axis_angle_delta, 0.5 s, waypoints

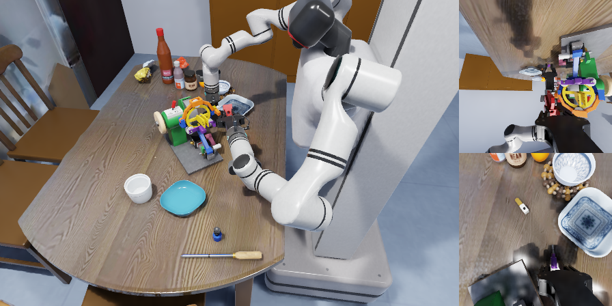R 372 -215 15, 1 -5 -100, -97 -23 0, 29. L 280 -43 207, 29 -93 -20, 95 30 -3, 22. Camera 158 725 807, 11 -70 -71, -99 -15 -1

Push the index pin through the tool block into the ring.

right position: -0.1 0.1 -0.1; gripper: 0.0
left position: 0.0 0.0 0.0; rotation: 0.13 -0.87 0.47 0.8; gripper: 0.0
